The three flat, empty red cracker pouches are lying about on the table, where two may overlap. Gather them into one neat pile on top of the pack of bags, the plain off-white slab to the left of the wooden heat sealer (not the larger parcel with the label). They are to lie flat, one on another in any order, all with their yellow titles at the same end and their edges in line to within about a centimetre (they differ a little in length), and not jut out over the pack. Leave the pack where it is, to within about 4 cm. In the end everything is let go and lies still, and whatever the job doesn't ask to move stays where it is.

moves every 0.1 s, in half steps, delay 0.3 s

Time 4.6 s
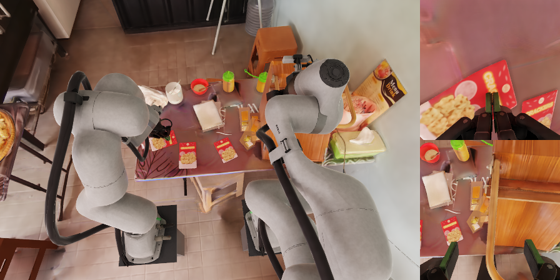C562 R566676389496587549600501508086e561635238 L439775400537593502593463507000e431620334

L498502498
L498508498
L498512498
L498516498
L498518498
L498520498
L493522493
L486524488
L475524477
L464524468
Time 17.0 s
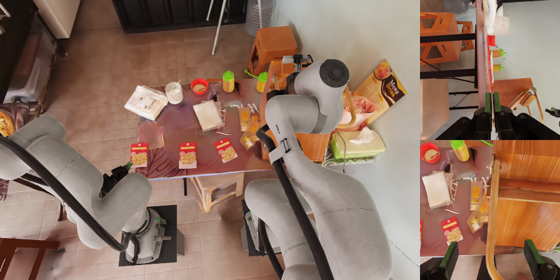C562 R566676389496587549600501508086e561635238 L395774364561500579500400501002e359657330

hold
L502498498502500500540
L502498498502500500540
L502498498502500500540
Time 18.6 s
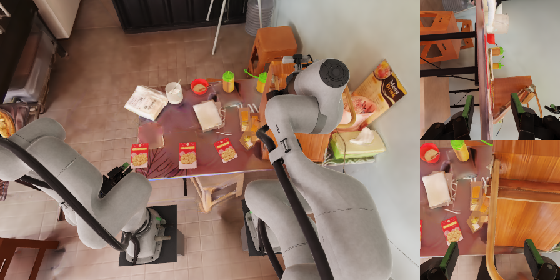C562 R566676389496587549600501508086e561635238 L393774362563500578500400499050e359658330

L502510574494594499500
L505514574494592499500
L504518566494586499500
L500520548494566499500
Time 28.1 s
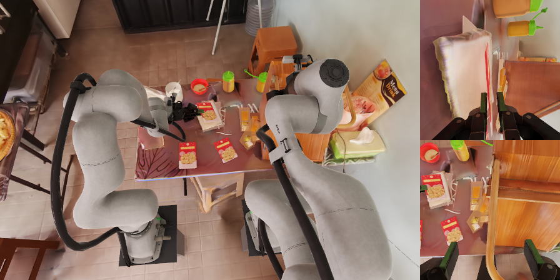C562 R566676389496587549600501508086e561635238 L485763434588536531534407513013e420637354

L503498506
L502498504
L502494502
L504488499
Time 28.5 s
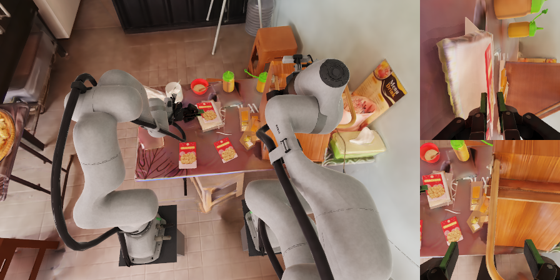C562 R566676389496587549600501508086e561635238 L485763435588536532534407512013e420638355

L502494498498500502500
L499498496497500504500
L497504494497500506500
L495510495495500509500
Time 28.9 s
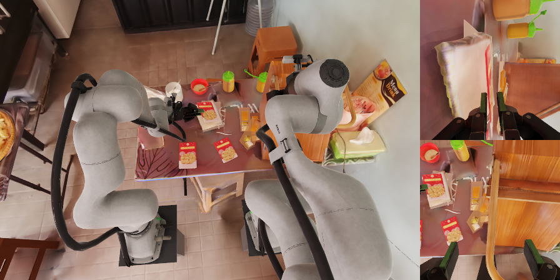C562 R566676389496587549600501508086e561635238 L485763435588535532534406512013e420638355

L495514495495500511500
L495516495493500511500
L497514494495502511500
L499512494495502509500
L499512494495502509500
L499510494495502509500
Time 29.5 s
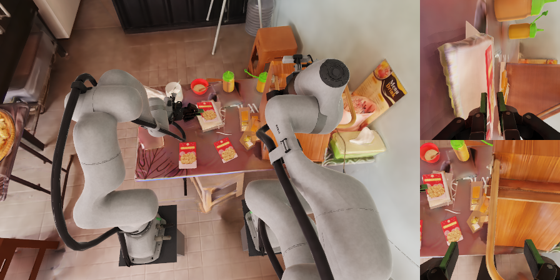C562 R566676389496587549600501508086e561635238 L484764435587536532535407512013e420638355

L499510494495502509500
L501508494495502507500
L501502496497502504500
hold
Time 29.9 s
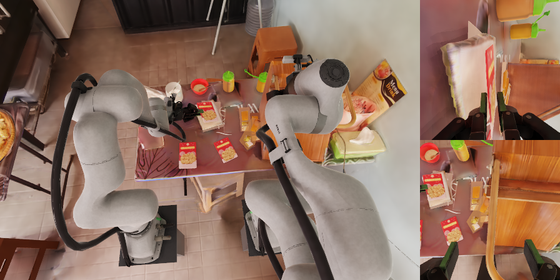C562 R566676389496587549600501508086e561635238 L484764435587538532536407512013e420638355

L496496499
L496496499
L496496499
L500496498
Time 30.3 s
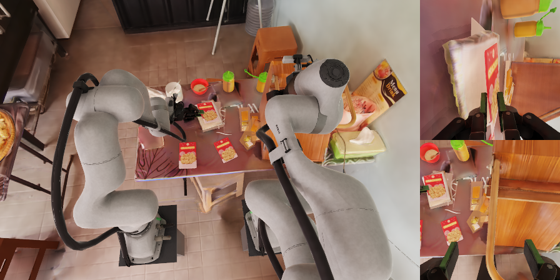C562 R566676389496587549600501508086e561635238 L485766435586540530538409513013e421638355

L501496496
L501498496
L501498496
L499500496
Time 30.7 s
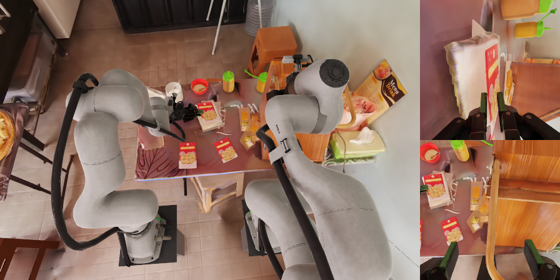C562 R566676389496587549600501508086e561635238 L484765435586541531538409513013e421638354

L499500496
hold
hold
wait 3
L490498497
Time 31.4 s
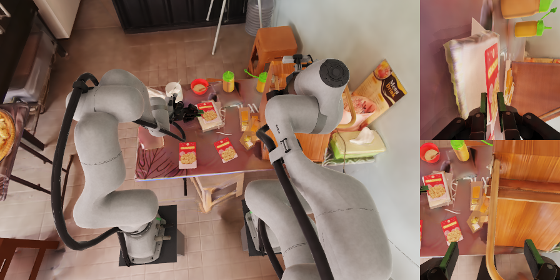C562 R566676389496587549600501508086e561635238 L484765435586541530539409513013e421638354

L479498495
L468498490
L462498487
L460490485
L461482483
L457462481
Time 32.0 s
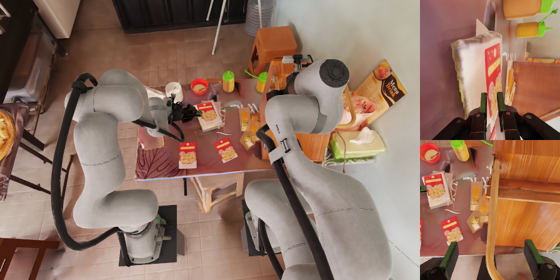C562 R566676389496587549600501508086e561635238 L482766434585542531540409514013e421637354

L455444480
L468450468499506506487
L482462456496510515487
L496474420491522539490
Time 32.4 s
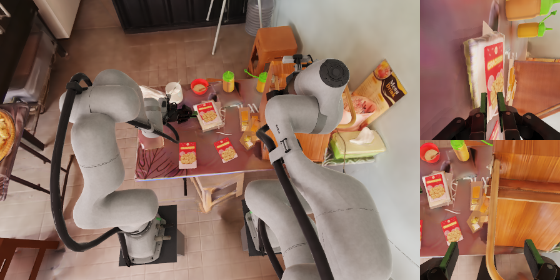C562 R566676389496587549600501508086e561635238 L475764432585542531540409514013e419635352

L502486393486530560500
L506492362484534579500
L508490344485536585500
L506502330488526576500
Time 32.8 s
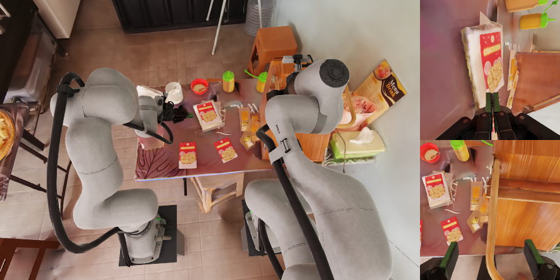C562 R566676389496587549600501508086e561635238 L471760425582552523550414513000e420628344

L504516324492516566500
L498530331497506553500
L495538339498504547500
L495540380498502534500
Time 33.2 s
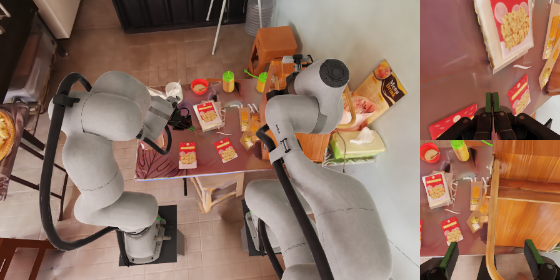C562 R566676389496587549600501508086e561635238 L474761404558581505581442508000e430617330

L495538418501502524500
L497540460502502512500
L500544488503500506500
L504536501
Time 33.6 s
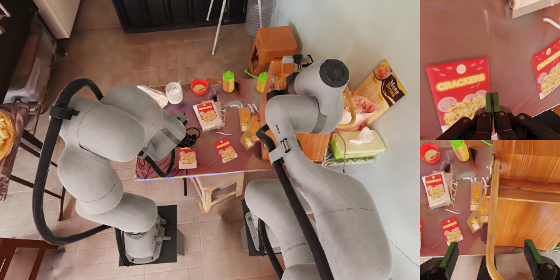C562 R566676389496587549600501508086e561635238 L474767381538593502592462508000e435613320

L507530507
L511522511
L516516514
L516512514
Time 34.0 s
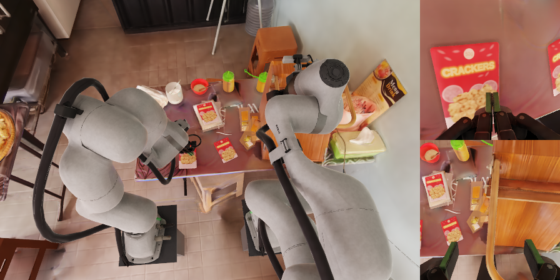C562 R566676389496587549600501508086e561635238 L472771376534594502594466509000e437613320

L514510512
L507508509
L501506506
hold
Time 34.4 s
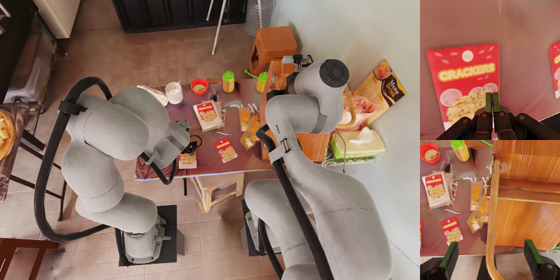C562 R566676389496587549600501508086e561635238 L473772377534594503594466507000e437615322

hold
hold
L500496498
L502496498
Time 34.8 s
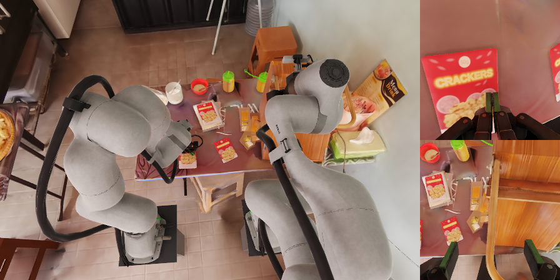C562 R566676389496587549600501508086e561635238 L474773378534594503594466507000e438616324

L500496498
L500496498
L500496498
L500496498
L500496498
L500496498
L500496498
L500496498
L499498496
L499498496
L499500494
hold
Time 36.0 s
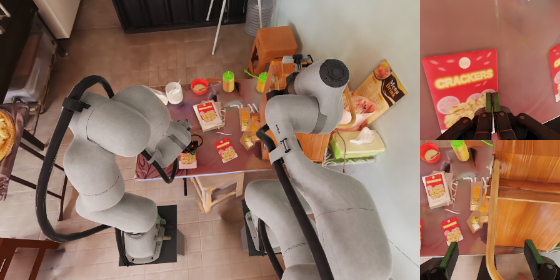C562 R566676389496587549600501508086e561635238 L474773378534594503594466507000e438615324

hold
hold
hold
L502506500
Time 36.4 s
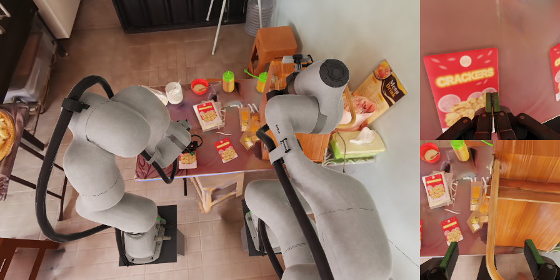C562 R566676389496587549600501508086e561635238 L473773378534594503594466507000e437615324

L502516500
L502526502
L500536502
L499538504
L499536510
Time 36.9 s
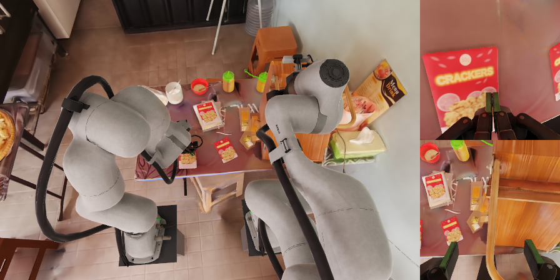C562 R566676389496587549600501508086e561635238 L474773377535594503593465508000e438615324

L492532513
L481532510
L463534509
L446534507
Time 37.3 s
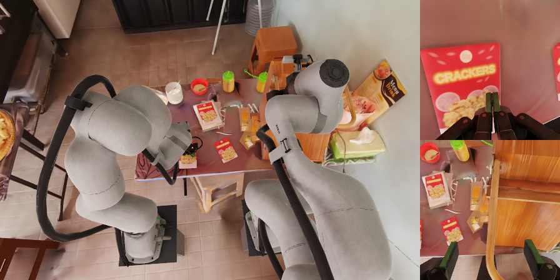C562 R566676389496587549600501508086e561635238 L474775376535594503593465508000e438616325

L424534502
L405532496
L388532488494502503500
L376532480494504503500
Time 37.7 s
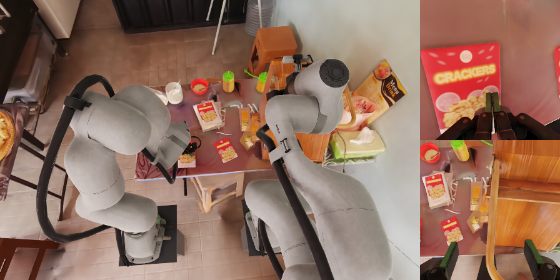C562 R566676389496587549600501508086e561635238 L471775378535593505593464507000e437616326

L398532475492506503500
L400532473492506503500
L397530469492506503500
L412532471492506503500
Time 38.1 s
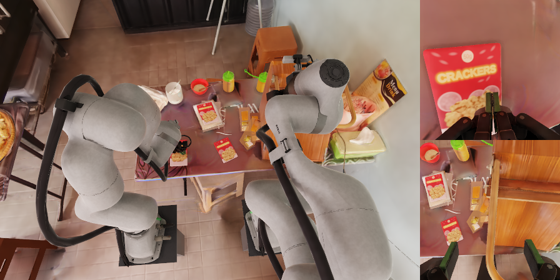C562 R566676389496587549600501508086e561635238 L459775380535593506593464509000e433615326

L403534470492506501500
L399534469492508501500
L411530469492508501500
L403528468492506503500
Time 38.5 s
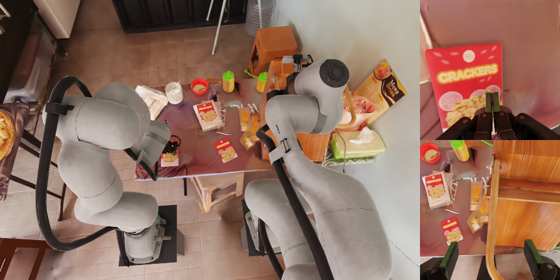C562 R566676389496587549600501508086e561635238 L448775379535594506593465509000e429615325

L397528467492506503500
L413526469494506503500
L407524470494506501500
L403526470494506501500
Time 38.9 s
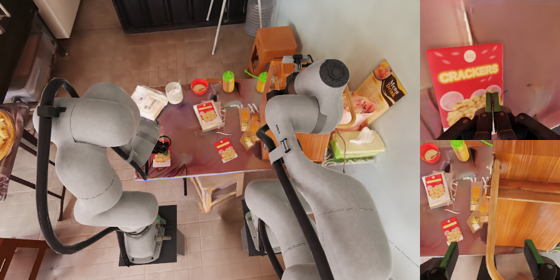C562 R566676389496587549600501508086e561635238 L437775378535594506593465509000e426614324

L416522473494508501500
L416524473494506501500
L424524473494506501500
L428524477494506501500
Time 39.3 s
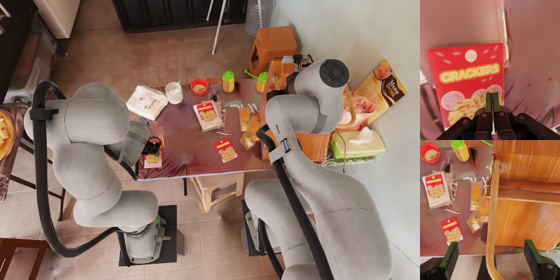C562 R566676389496587549600501508086e561635238 L426775377534594506593465509000e422614324

L437526478494506501500
L443528481494506499500
L452530484494508499500
L456532486494508499500
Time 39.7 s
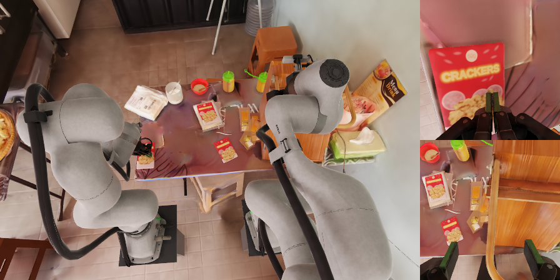C562 R566676389496587549600501508086e561635238 L417775376534594506594466509000e419614323

L458536487494506501500
L460536489494506501500
L458538487494506501500
L456538488494506501500
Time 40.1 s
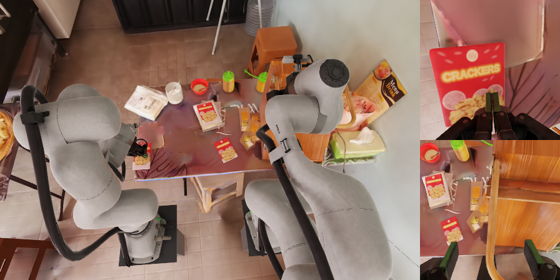C562 R566676389496587549600501508086e561635238 L412775375534594506593465509000e417614323

L460540487494506501500
L464540486492508501500
L470538486492508501500
L472538485492508501500
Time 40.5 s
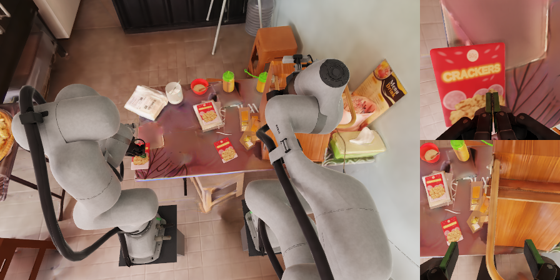C562 R566676389496587549600501508086e561635238 L410775375535594507593465509000e416614323

L472538485492506501500
L500500500500500500500
hold
hold
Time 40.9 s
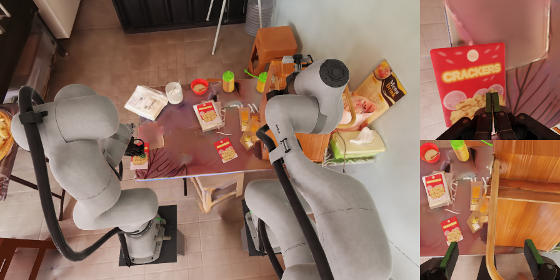C562 R566676389496587549600501508086e561635238 L409775375535593507593465508000e416614323

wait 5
L500492500
L500484500
L500468500
L500456498
L483458496499500490530
L469466494499502480530
L428472491500502456527
L392476492500504437517
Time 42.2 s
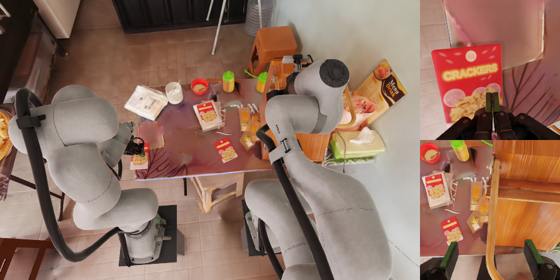C562 R566676389496587549600501508086e561635238 L409772376535594507593465508002e416613320

L356482494503508417508
L332494493504510405500
L368534495504510393500
L409572496505512384500
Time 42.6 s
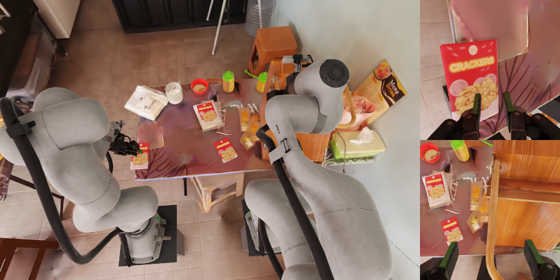C562 R566676389496587549600501508086e561635238 L403765375555583508583445508030e410614319

L459600497504512389500
L494616499503512397500
L520606501503510417500
L529582506506508435500
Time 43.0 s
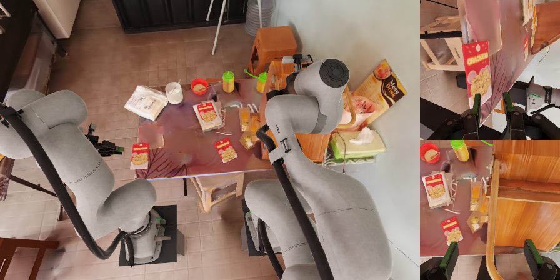C562 R566676389496587549600501508086e561635238 L386760374588546512546411504030e387630333

L515548508507506459500
L499522506505504477500
L484506502505502489500
L480500499503500496500
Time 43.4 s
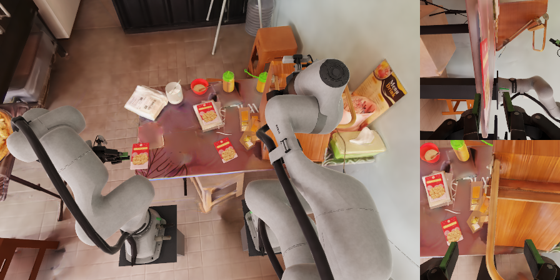C562 R566676389496587549600501508086e561635238 L391773374599507509507400503030e368660344

L483500494
L487502492
L491504489
L495506491
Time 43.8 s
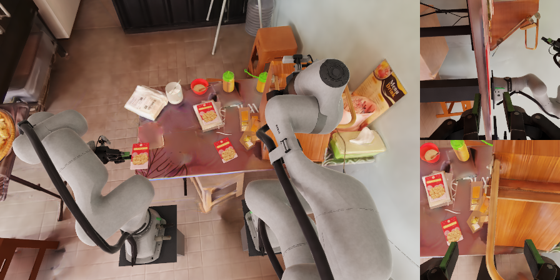C562 R566676389496587549600501508086e561635238 L391775376600501507501400501030e366667345

L499508492
L501506494
L503502496
hold
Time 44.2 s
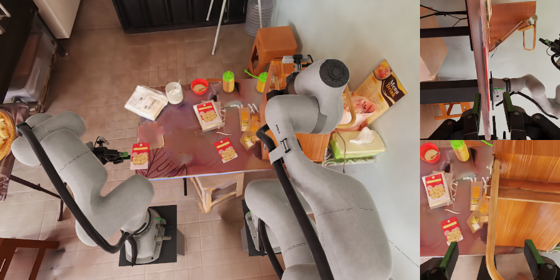C562 R566676389496587549600501508086e561635238 L390774375600500509500400501030e365668344

hold
hold
hold
hold
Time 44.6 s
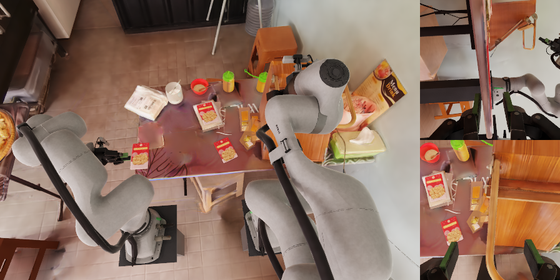C562 R566676389496587549600501508086e561635238 L390775374600499508499400501030e365669344

hold
L516498502
L531498504
L545498504500502500492
L553500505500502502492
L541500505500500502494
L525502505499496504500
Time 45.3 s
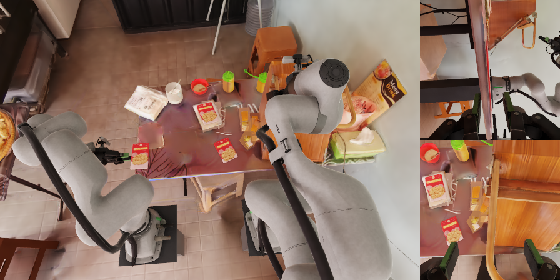C562 R566676389496587549600501508086e561635238 L392775375600499507499400500029e366669345

L513502504499494506478
L504502503499492506478
L503502506499492506482
L503502506499494506492
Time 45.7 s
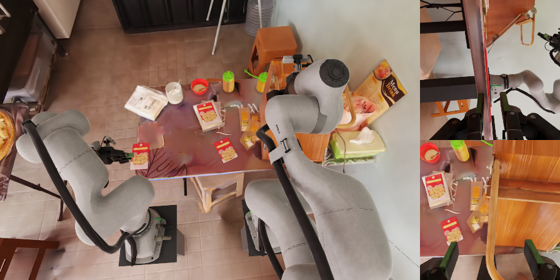C562 R566676389496587549600501508086e561635238 L397775375600497504497400500020e367669346

L503502506499494506500
L502500504
L500482502501496504500
L500466502499498506498
